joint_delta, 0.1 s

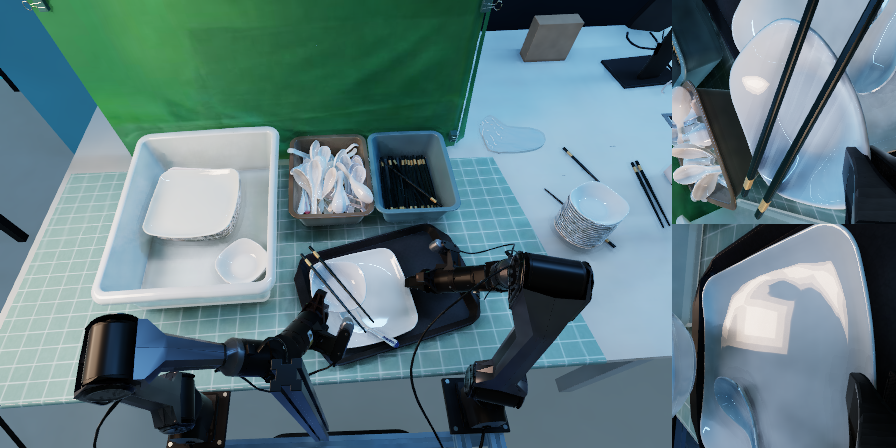R joints -15 101 -29 79 51 -86, 266 -199 43, 28 71 -65, 15 -70 -70, 16. L joints -80 85 -35 78 38 -22, 182 19 111, 65 -33 -68, -58 35 -73, 2. Camera -133 -17 926, 55 0 -83, -4 -100 -3

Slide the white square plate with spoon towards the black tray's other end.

R515521502528492480499 L500500500500500501498
